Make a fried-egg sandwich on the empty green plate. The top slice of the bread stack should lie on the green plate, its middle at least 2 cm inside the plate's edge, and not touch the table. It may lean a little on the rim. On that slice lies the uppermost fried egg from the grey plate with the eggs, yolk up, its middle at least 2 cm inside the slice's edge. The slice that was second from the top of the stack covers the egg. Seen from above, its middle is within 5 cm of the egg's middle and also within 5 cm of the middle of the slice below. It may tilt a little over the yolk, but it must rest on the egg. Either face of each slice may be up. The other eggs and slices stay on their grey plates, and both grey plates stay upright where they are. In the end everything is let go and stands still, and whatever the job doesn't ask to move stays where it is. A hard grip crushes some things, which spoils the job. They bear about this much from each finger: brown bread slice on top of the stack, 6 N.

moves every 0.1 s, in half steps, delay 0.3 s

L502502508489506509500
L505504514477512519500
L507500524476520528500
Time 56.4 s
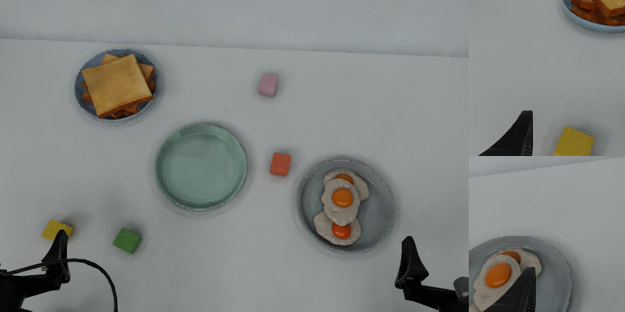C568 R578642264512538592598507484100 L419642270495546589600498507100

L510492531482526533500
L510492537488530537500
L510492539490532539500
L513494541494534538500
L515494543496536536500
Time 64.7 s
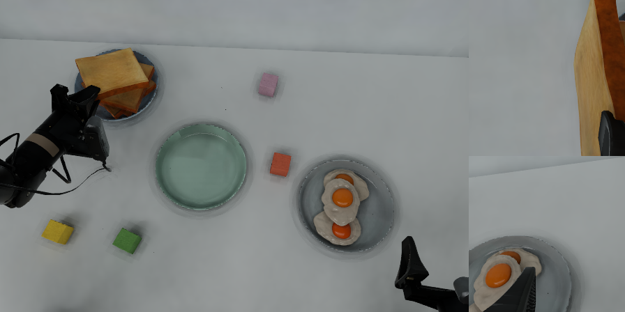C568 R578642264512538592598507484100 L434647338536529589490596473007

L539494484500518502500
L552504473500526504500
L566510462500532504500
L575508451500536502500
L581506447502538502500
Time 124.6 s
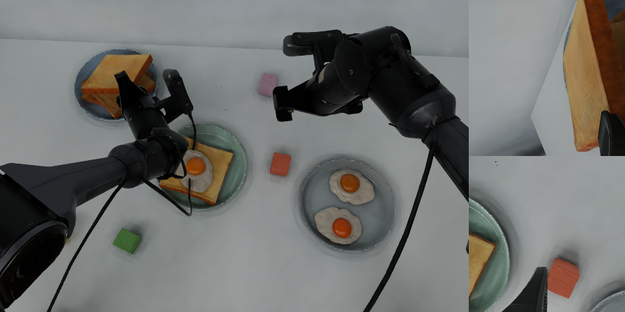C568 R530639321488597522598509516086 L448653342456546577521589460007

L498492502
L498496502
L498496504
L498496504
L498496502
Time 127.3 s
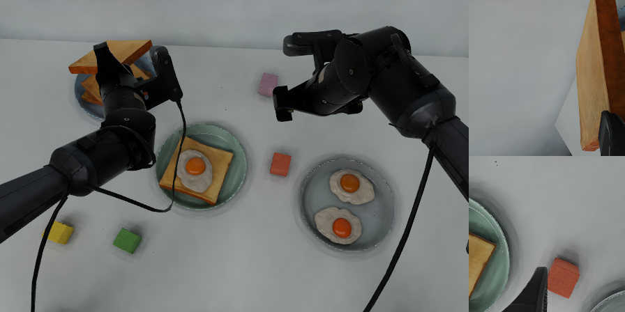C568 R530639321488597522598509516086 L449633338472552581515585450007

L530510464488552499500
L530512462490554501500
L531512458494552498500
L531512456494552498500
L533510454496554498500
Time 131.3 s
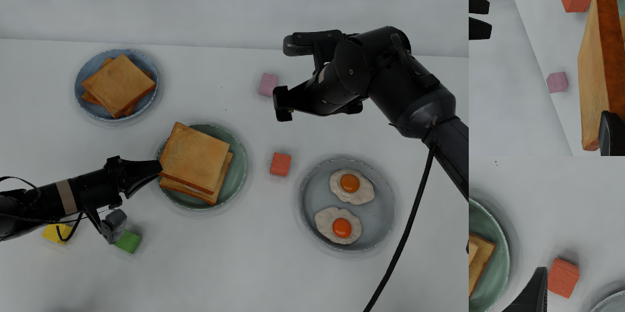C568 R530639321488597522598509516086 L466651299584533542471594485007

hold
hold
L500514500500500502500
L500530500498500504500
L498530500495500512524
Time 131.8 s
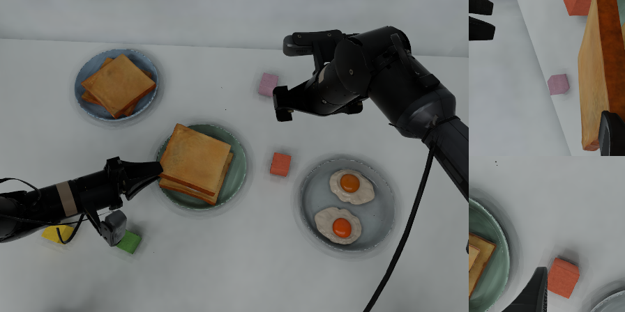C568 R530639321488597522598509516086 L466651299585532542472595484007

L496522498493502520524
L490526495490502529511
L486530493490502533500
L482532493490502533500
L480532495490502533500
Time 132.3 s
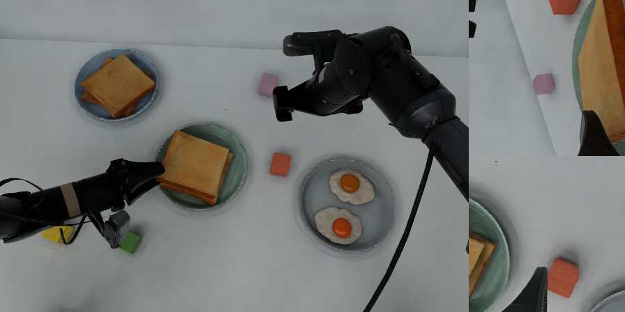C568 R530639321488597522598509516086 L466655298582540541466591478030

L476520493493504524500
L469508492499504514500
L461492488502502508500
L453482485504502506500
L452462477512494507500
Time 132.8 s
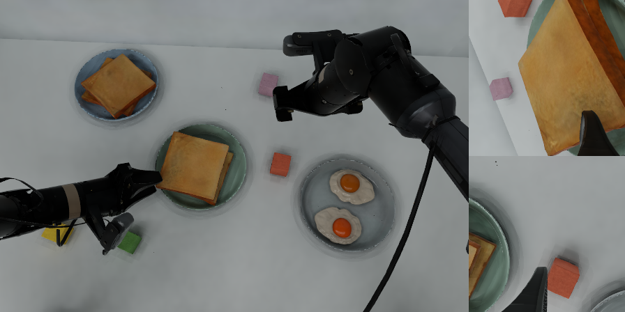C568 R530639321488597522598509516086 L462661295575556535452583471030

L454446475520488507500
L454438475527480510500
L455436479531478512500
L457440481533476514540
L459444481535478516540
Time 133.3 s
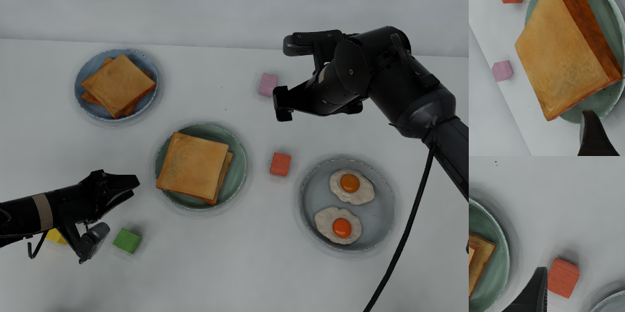C568 R530639321488597522598509516086 L453654292571555544451583474030

L463450482533478516525
L465454486533480518505
L477470491521488515500
L488486497511496509500
L496494500504500506500
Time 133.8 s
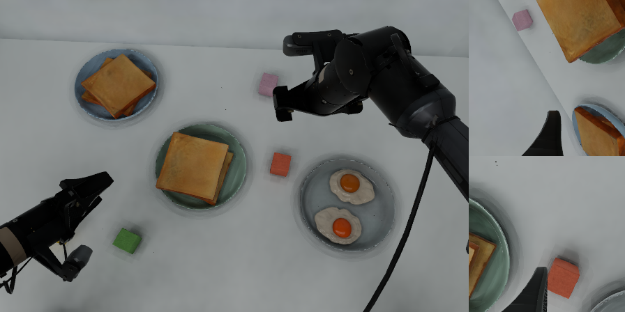C568 R530639321488597522598509516086 L444641288555547569448584485070

hold
hold
L496498500
L496500500
hold
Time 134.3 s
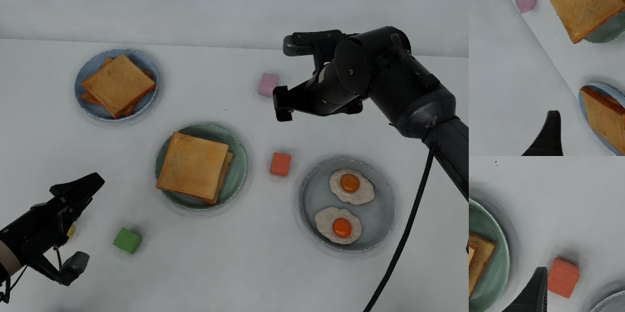C568 R530639321488597522598509516086 L443639288552545572446583487070

hold
hold
hold
hold
hold
hold
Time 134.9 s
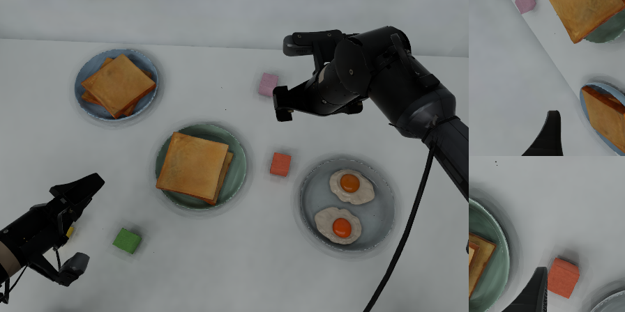C568 R530639321488597522598509516086 L443639287552545572445583488070

hold
hold
hold
hold
hold
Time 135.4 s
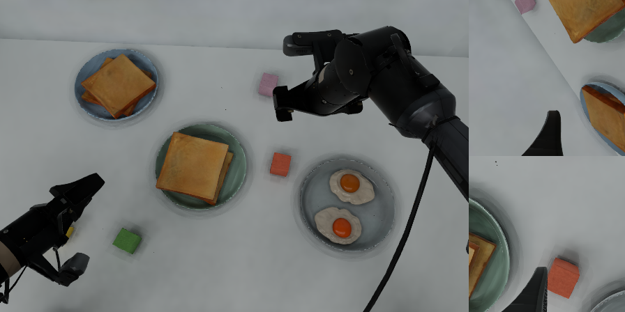C568 R530639321488597522598509516086 L443639287552545572445583488070

hold
hold
hold
hold
hold
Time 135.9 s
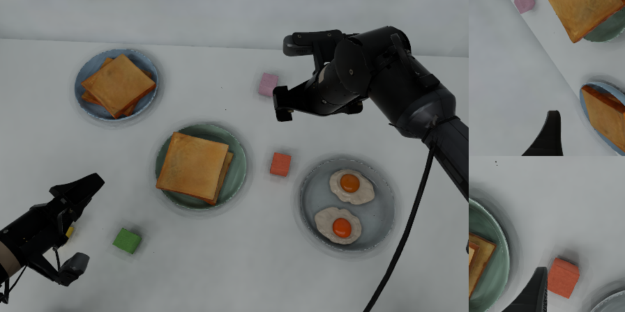C568 R530639321488597522598509516086 L443639287552545572445583488070

done
